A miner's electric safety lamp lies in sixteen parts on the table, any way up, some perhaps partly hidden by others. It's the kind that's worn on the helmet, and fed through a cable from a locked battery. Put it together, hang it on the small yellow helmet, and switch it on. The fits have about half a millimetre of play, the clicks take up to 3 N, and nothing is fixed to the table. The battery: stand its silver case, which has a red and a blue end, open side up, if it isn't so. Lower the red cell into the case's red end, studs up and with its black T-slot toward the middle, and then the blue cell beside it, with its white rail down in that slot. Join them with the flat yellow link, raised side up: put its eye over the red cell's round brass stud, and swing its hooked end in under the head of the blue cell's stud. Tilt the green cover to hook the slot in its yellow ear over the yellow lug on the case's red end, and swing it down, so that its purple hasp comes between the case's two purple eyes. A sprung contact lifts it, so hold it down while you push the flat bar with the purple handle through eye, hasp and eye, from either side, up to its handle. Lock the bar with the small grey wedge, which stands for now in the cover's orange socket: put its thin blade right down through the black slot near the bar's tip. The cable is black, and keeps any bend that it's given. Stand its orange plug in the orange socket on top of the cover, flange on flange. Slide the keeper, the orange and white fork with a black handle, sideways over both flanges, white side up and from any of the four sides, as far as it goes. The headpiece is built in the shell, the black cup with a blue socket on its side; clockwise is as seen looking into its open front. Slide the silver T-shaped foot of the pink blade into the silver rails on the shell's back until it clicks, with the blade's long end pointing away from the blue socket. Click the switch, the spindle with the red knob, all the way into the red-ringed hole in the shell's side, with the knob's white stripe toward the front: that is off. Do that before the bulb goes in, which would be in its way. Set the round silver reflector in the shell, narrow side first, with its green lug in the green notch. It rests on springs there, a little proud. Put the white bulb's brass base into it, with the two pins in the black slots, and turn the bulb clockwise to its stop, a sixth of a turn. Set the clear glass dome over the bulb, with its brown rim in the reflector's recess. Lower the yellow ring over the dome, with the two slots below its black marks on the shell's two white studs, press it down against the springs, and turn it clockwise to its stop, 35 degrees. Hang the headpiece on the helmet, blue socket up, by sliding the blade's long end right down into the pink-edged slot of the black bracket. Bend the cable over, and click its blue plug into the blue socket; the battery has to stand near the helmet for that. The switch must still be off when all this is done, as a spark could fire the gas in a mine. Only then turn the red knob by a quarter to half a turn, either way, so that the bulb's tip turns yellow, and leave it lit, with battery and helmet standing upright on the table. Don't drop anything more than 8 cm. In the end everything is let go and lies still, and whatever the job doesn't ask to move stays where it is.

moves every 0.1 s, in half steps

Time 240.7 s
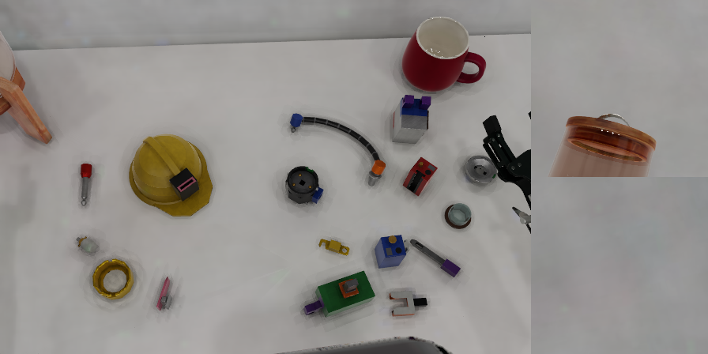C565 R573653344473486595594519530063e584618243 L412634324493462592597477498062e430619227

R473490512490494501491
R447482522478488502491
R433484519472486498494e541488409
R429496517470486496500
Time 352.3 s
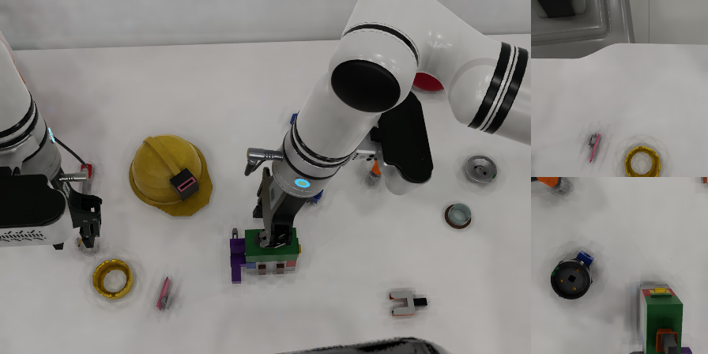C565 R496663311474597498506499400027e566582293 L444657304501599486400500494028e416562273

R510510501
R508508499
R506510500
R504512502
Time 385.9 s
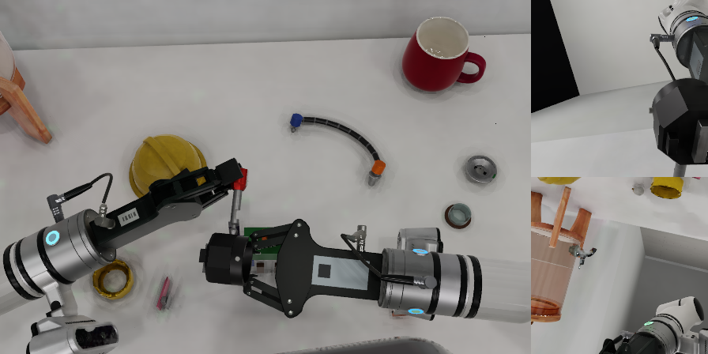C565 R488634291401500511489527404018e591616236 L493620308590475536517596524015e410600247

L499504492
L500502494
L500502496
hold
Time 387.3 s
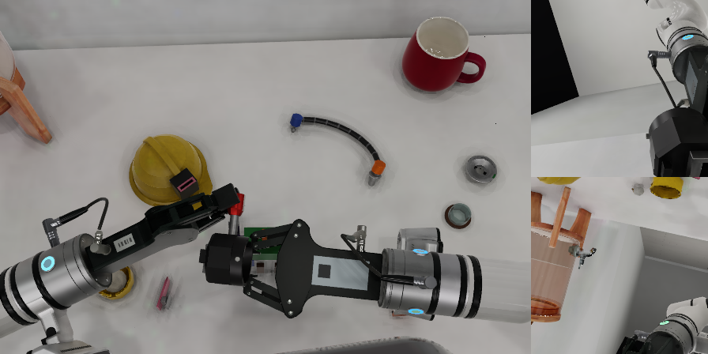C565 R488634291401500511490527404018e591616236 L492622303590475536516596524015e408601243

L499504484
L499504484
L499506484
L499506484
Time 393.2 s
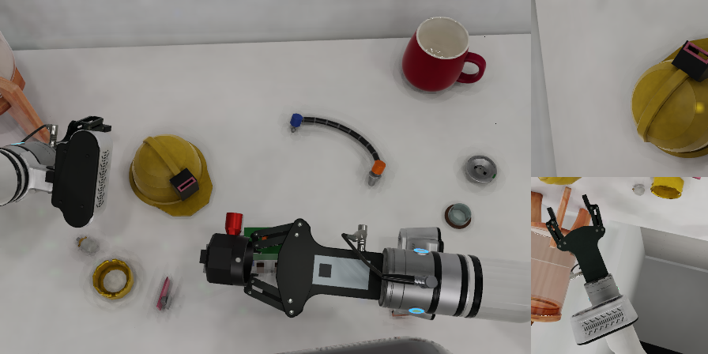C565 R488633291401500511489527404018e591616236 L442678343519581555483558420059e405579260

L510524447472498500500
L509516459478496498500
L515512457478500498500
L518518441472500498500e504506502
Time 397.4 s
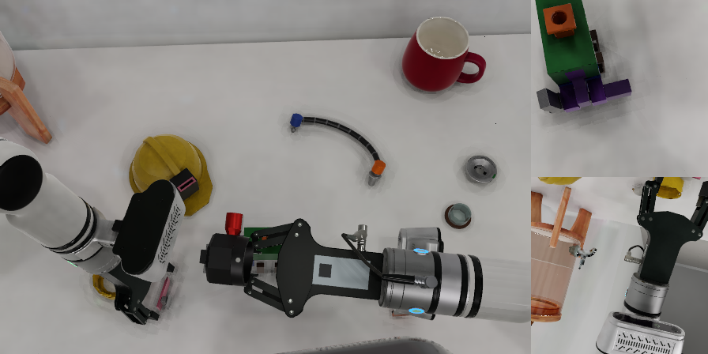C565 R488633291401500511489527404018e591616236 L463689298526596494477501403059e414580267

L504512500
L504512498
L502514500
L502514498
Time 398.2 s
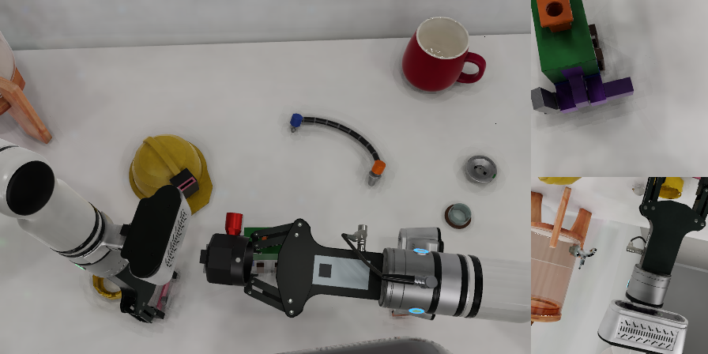C565 R488633291401500511489527404018e591616236 L464692298525597494476500403045e416582268

L500500500500502500481e500508496
L500500500500500500489
L502502496498500500489
L502500500500500500489
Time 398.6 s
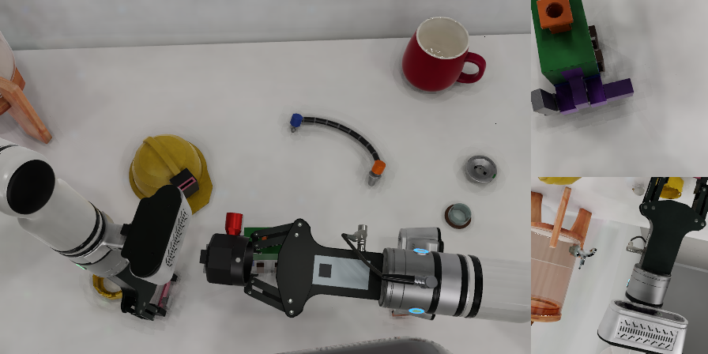C565 R488633291401500511489527404018e591616236 L464692297525597494476500403042e416583267

hold
hold
hold
hold
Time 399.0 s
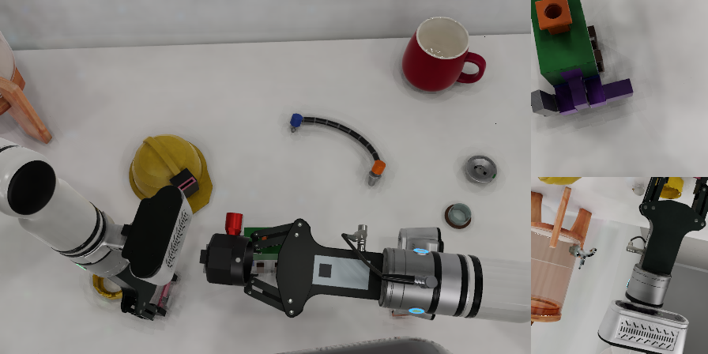C565 R488633291401500511489527404018e591616237 L464692298525597494476500403042e415583267

R498512496485498493490 L500474500
R494526494473494486490 L500448500
R496530496475494482490 L500434522508496499490
R500528500474498480490 L499434536514492497490
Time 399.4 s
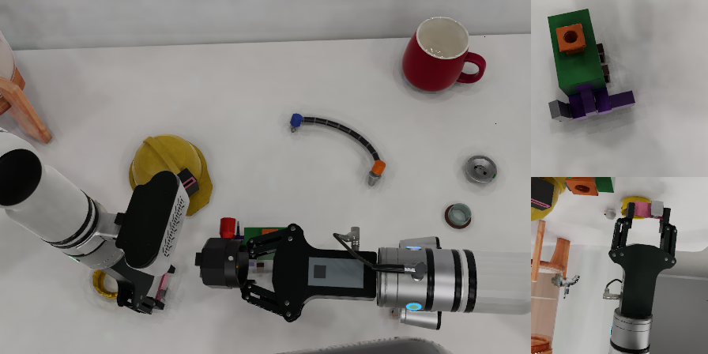C565 R487639290401511507494509401018e595614240 L465683299526596497479502402042e412577267

R502518502485500487490 L498456530512496497490
R502518506487500487490 L499470544516492497490
R505524510479504484490 L504472560522486494490
R505518510487502487490 L504476552520488497490
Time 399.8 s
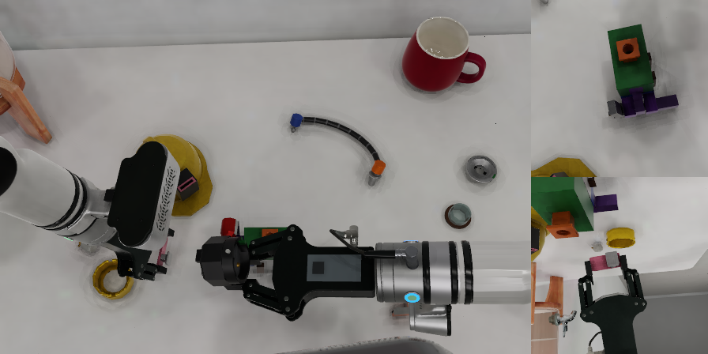C565 R488643292403522507492496400018e599611244 L466676308529595510487515402042e408573266

R507518514485504487490 L504478550520488495490
R509524519477510482490 L511476561525488490490e483508481
R507516516487506487490 L505482544519492493490e487510483
R511514519489508487490 L509486537519490493490
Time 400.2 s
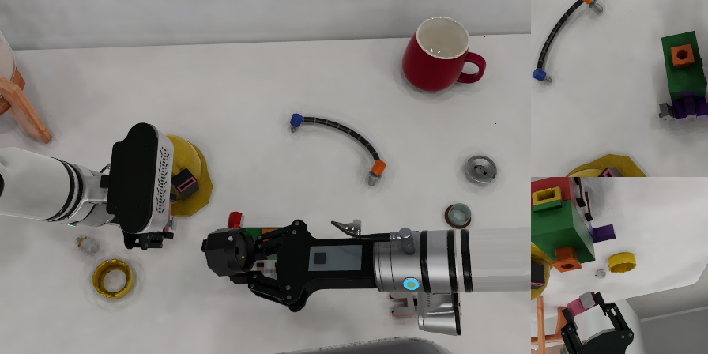C565 R490647294406533508486483403018e602607250 L467672319532591527496530405042e406574263

R516520529479516484490 L514478555525486488490
R521518541481520481490 L520472559529488484490
R523516544483520483490 L522472555529488482490
R526512548485522485490 L529472544529492480490
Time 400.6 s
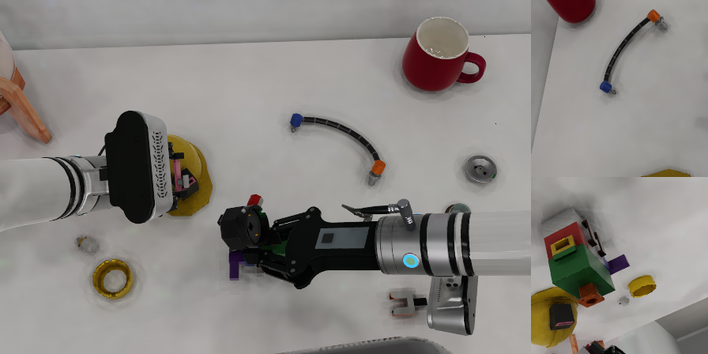C565 R494652302412545515468469410018e606600256 L471666331539579548510548413042e403579258

R528508552485526485490 L533472538528492478490
R528500554487528487490 L536472527526494476490
R528496556489526491490 L539472517526496474490
R515494535498514494490 L543472509524498472490
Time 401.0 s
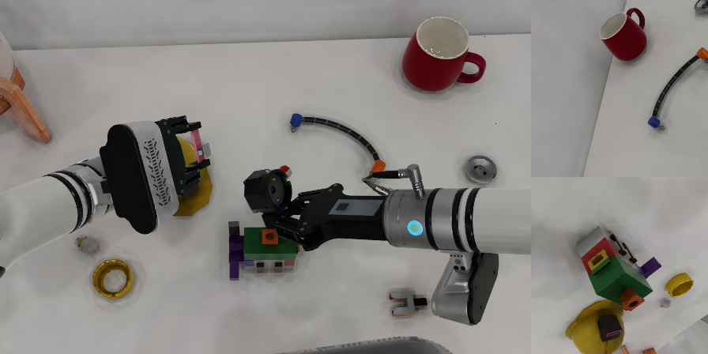C565 R499653312420554526449462423018e609591264 L478659337549560563522562424042e403592248

R503496512e501482516 L544474499522498470490
R496496498 L545476491522500470490
R498496502 L549480482522504470490
R498496502 L552492468520506468490
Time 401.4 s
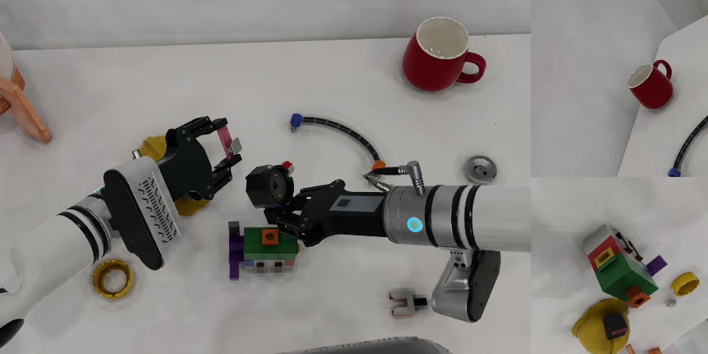C565 R500653312421555526449463423018e609589266 L488655335560538570535567434042e406601240

L547498464516508471490
L532500474509506481490
L523500480507504487490
L522506476507504489490
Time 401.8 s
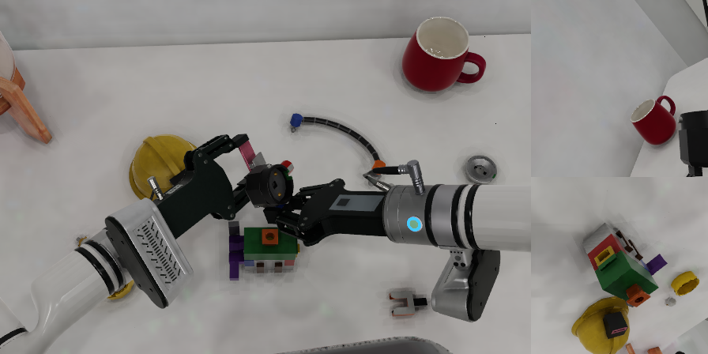C565 R499652313421555526449463423018e609589266 L494655329567524570541567438042e410605238

L520512474505504492490
L515504485503502492490
L509496487
L505490488
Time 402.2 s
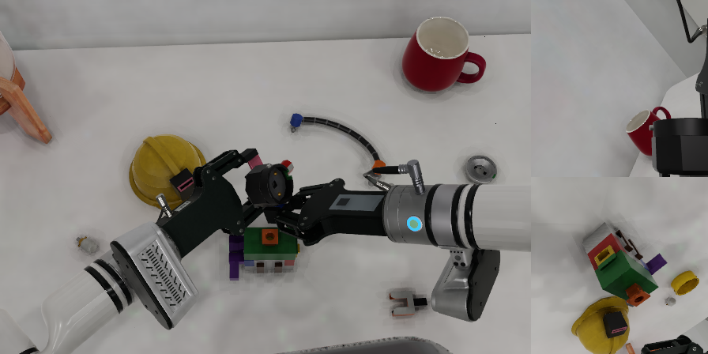C565 R499652313421555526449463423018e609589266 L497656326569520570543566438042e412607236

L503488488
L501490492
L501488492
L501486490
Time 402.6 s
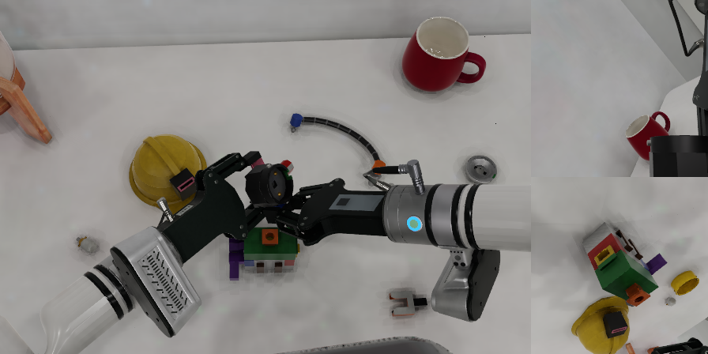C565 R499652313421555526449463423018e609589266 L498653324569520570543566438042e411607234

L500492494
hold
hold
hold
L498496500504502500490
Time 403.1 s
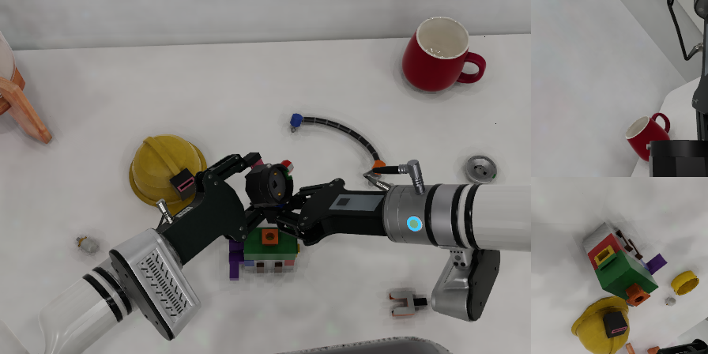C565 R499652313421555526449463423018e609589266 L497653323569519570543566439042e410607233

L500496498
L500498498
hold
L502498498
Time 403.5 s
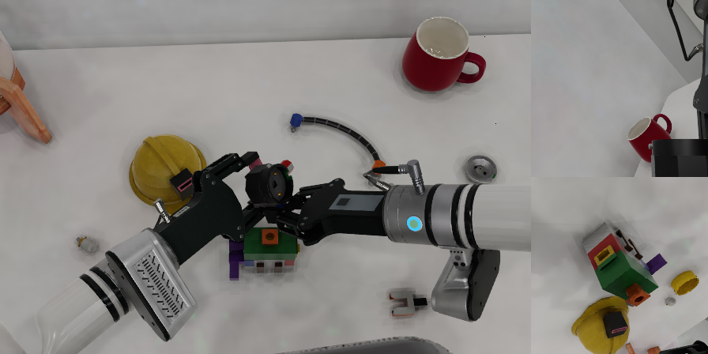C565 R499652313421555526449463423018e609589266 L497652323569519570543567439042e410607233

L504500498
L504498498
L504498498
L504496498
L504498498
L504496498
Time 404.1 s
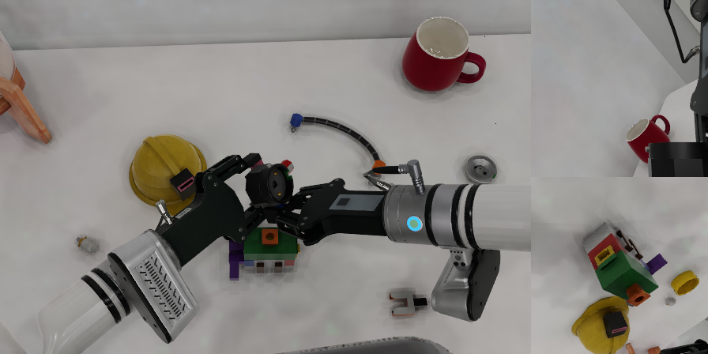C565 R499652313421555526449463423018e609589266 L498652323569519569542567439042e410607233

L502496500
L502496500
L502496500
L502496500
L502496500
L502496500
L502496500
L502496500
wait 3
L500496500
L498494498
L498494498
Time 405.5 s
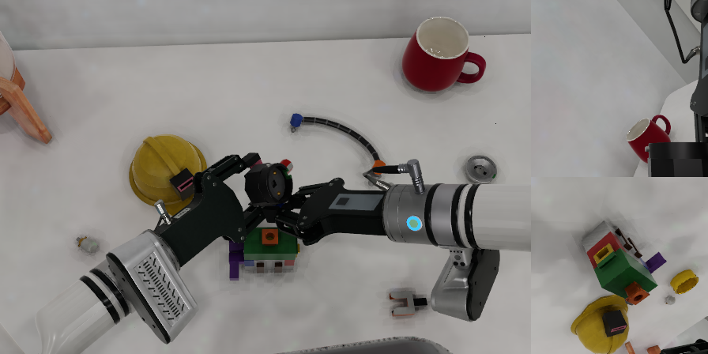C565 R499652313420554527449463423018e609589266 L497652323569519569543567439042e409607233

L498496496
L498496496
L498496494
L498496494
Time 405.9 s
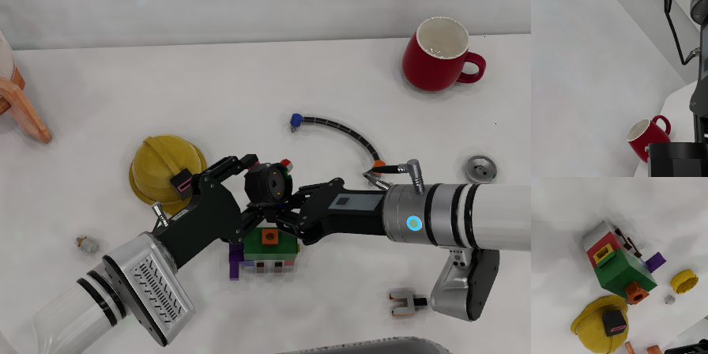C565 R499652313420554527449463423018e609589266 L497651322569519570543567439042e409606232

L498496494
L498496494
R502504500 L498496494
R502504500 L498496494
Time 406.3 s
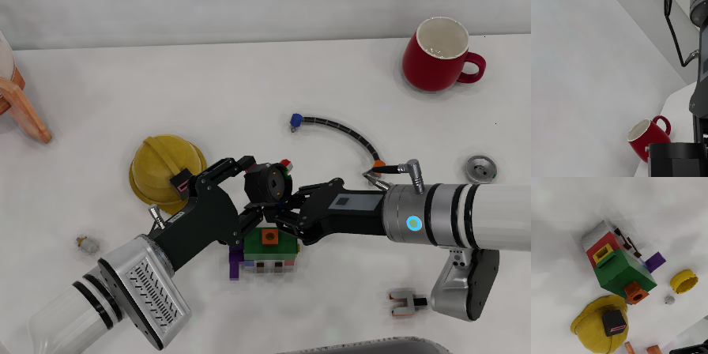C565 R499652313420554526449463423018e609589266 L496651321569519570543567439042e408606231

R502504500 L500498496
R502504500
R502504500
R502504500
R502504500
R502504500
R502504500
R502504500
R502504500 L498500494
R502504500 L495498488
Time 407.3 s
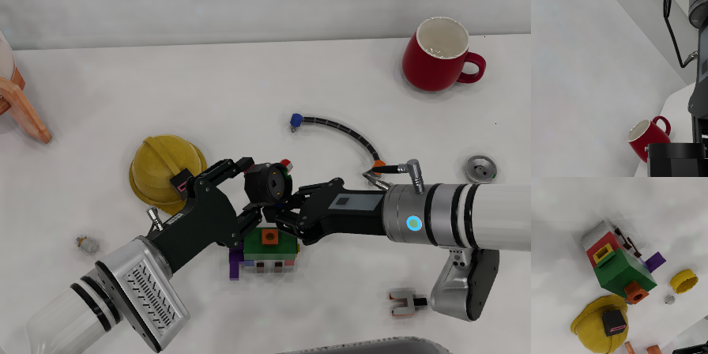C565 R499652313420554527449463423018e609589266 L495651320569519570543567439042e408606230

R502504500 L493498486
L493498488
L495498488
L493498490
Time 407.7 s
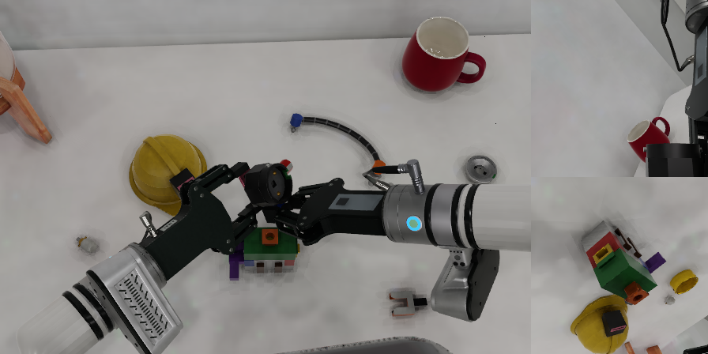C565 R499652313420554526449463423018e609589266 L494650318569519570543567439042e406605228

L493498490
L493498488
R504504502 L495498488
R506504504 L495498490
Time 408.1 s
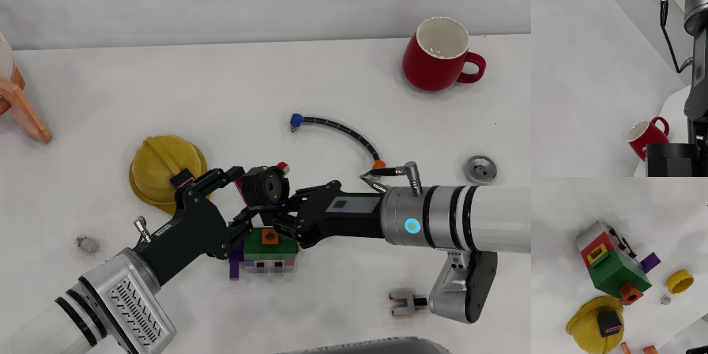C565 R498651311420554525450462422018e609589266 L493649317569519570543567439042e405604227

R509506507 L498500494
R511508509 L502502498
R511508509 L504504504
R511506509 L507506508
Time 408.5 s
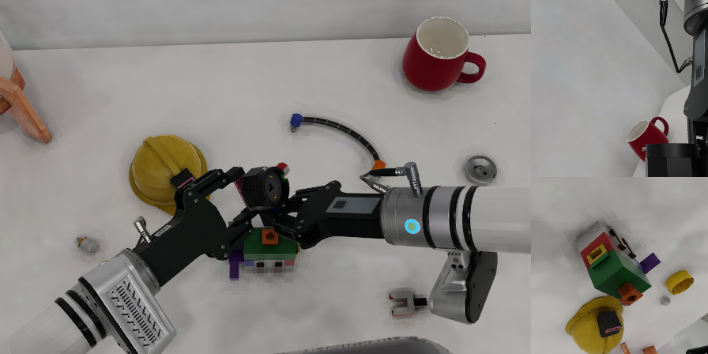C565 R498652312420554526450462422018e609589266 L493649317569519570543567439042e405604227

R509506509 L507504508
R506504506 L504504504
R504504504
R502502502
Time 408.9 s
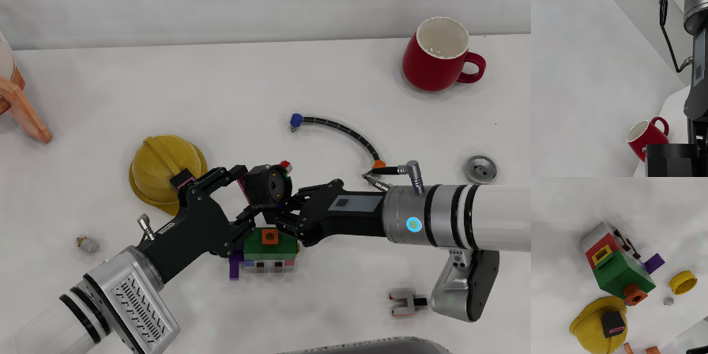C565 R499652312420554526449463422018e609589266 L494650318569519570543567439042e406605228

R502502502
R502502504
R502502504
R502502502
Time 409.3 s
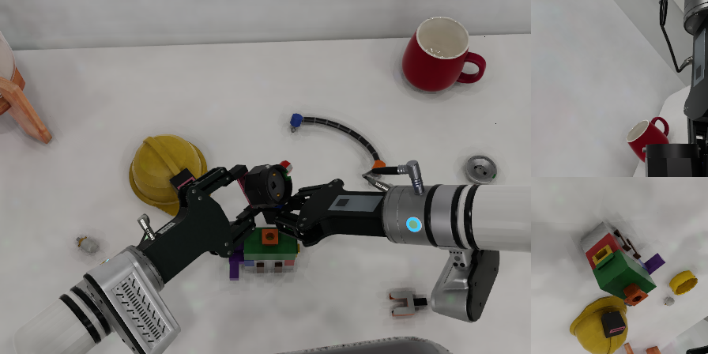C565 R499652312420555526449463422018e609589266 L494650318569519570543567439042e406605228

hold
L498500496
L496498494
L493496490
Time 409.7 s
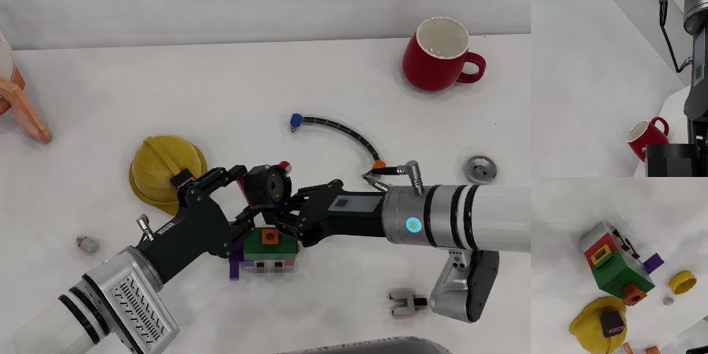C565 R499652312420554526449463422018e609589266 L494649317569519569543567439042e405604228

R504502504 L493496488
R506504506 L493496488
R509506509 L493494488500500502490
R511508511 L495496492
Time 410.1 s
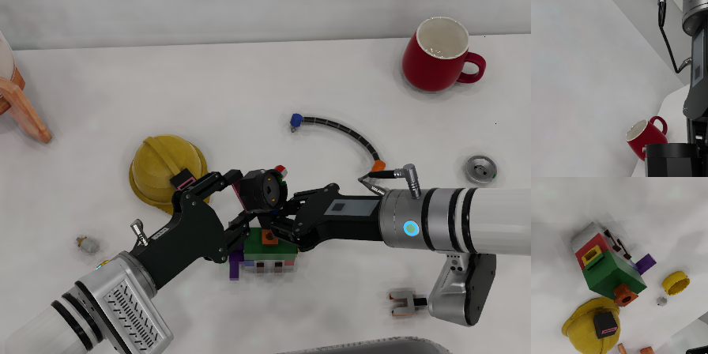C565 R498651310419554525451462422018e609589266 L492649316569520570542567439042e404603226

R513508515 L498496494
R513508517 L502498500
R513508517 L506502506
R513508517 L506502506
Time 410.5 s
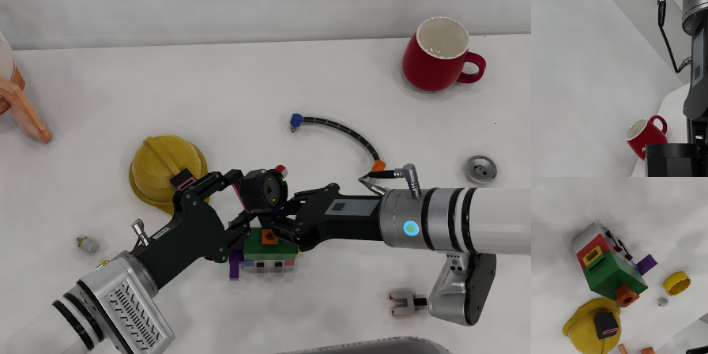C565 R498652311420554525450462422018e609589266 L493649316569520570542567439042e405604226

R511506515 L507500508
R509504513 L507502510
R509502509 L507500510
R506500506 L502498504
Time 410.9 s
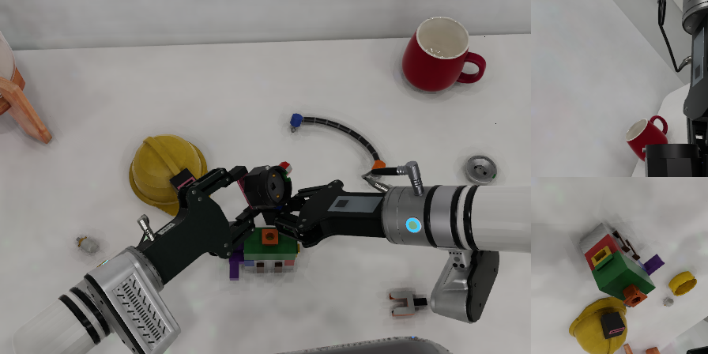C565 R499652312420555526449463422018e609589266 L494650318569520569542567439042e406604228

R502500504
R502502504
R502502504
R502502504
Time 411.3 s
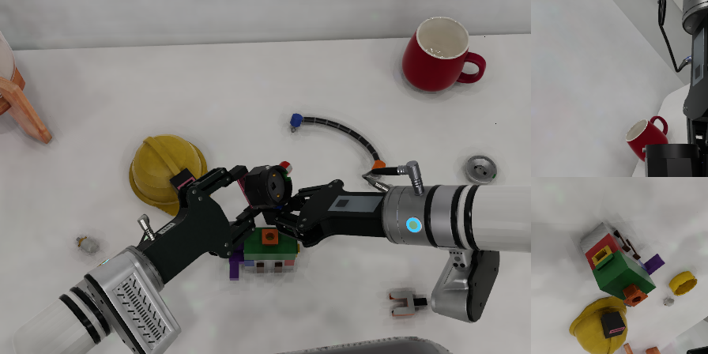C565 R499652312420555526449463422018e609589266 L494650318569519569542567439042e406604228

R502502504
R502502504
R502502504
R502502504 L498500502
R502502504 L498502502
R502502504 L496500498
R502502502 L494500496
R504502502 L494500494
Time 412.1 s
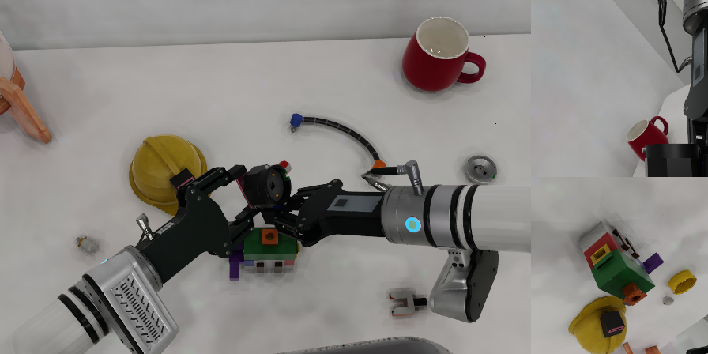C565 R499652312420554526449462422018e609589266 L494649318569519569542567439042e405604228

R504502504 L493500492
R506504504 L493500492
R506504506 L491500493
R509506507 L493500492
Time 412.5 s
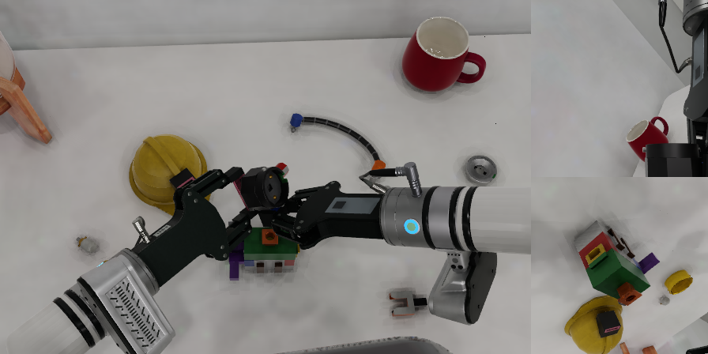C565 R498651311420554525450462422018e609589266 L493649317569519569542567439042e405604227

R509506509 L496502496
R511506511 L496502496
R511506511 L498502498
R511506511 L498502498
R511506511 L498502498
R511506511 L498502498
R511506511 L498502498
R511506511 L500504502
R511506511 L503506508
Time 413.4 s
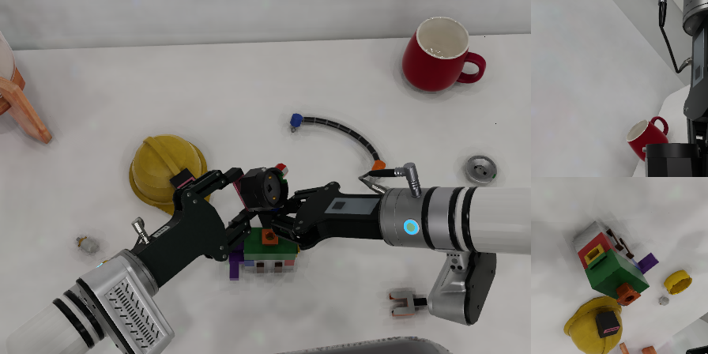C565 R498652311420554525450462422018e609589266 L493649317569519569542567439042e405604227

R511506511 L505508510
R509504507 L505508512
R506502504 L503506508
R502502502 L498504502
